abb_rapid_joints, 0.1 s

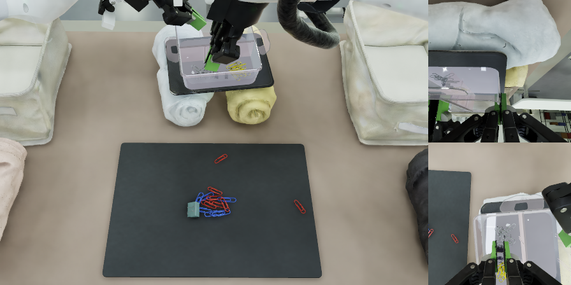R joints 16 22 17 -95 12 125 -66, 565 -2 137, -3 35 -94, 100 6 -1, 12. L joints -14 30 -8 -87 -43 129 -94, 670 28 136, 5 -63 -77, 99 12 -4, 3. Camera 1 0 701, 57 -1 -82, 0 -100 1
T_ROB_R: MoveAbsJ [15.7,22.2,17.3,-95.3,11.9,124.5,-66.3], vmax, fine, tool0;
T_ROB_R: g_MoveTo 11.9;
T_ROB_L: MoveAbsJ [-14.3,30.1,-8.2,-87.5,-43.4,128.5,-93.7], vmax, fine, tool0;
T_ROB_L: g_MoveTo 3.0;

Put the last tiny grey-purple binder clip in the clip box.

T_ROB_R: MoveAbsJ [15.8,21.0,17.2,-94.6,11.4,122.7,-65.6], vmax, fine, tool0;
T_ROB_R: g_MoveTo 23.9;
T_ROB_L: g_MoveTo 0.0;
